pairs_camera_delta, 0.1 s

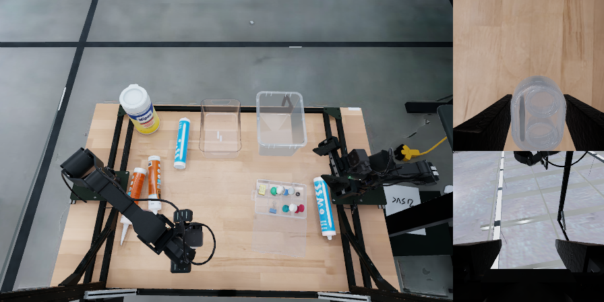R 269 35 764, -85 -17 -50, 12 86 -49, 80. L -114 306 889, 38 38 84, 3 91 -42, 40. Camera 1040, 0 -40 -92

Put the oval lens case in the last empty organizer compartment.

R: position x=+0 y=+0 z=+0 | L: position x=+24 y=-16 z=-1 rotation rx=+0.0 ry=+4.4 rz=-0.6 grip=-40
